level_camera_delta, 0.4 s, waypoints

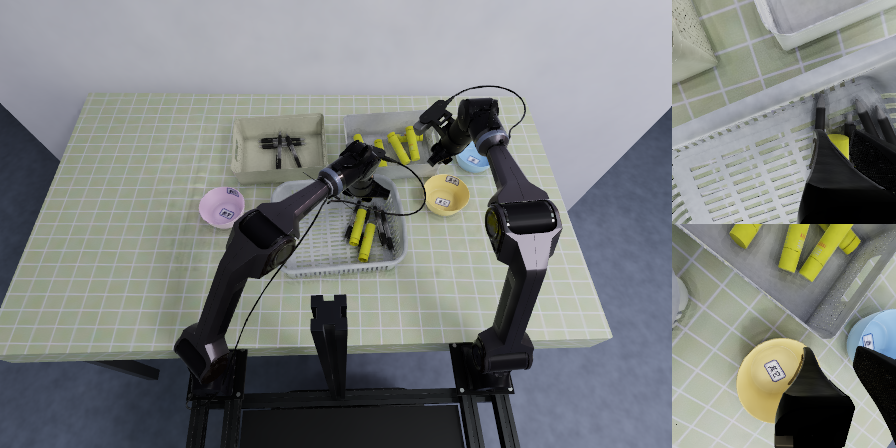R 257 757 618, -1 95 32, 74 -20 64, 35. L 44 821 539, 0 97 26, 94 9 -32, 23. Camera 894, -2 87 48, 100 2 0

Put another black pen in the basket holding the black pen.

R498498491497497502501 L503504501501500500501
